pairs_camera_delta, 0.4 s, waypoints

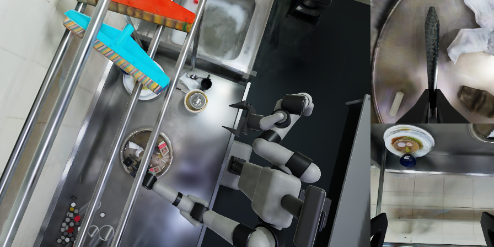R 178 -28 683, -75 -21 63, -32 95 -6, 89. L -283 247 1011, -35 -21 91, 69 -72 10, 7. Camera 1081, 0 -8 -100

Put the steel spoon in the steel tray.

L: position x=-4 y=-3 z=+19 rotation rx=+0.1 ry=-1.1 rz=+0.0 grip=-7
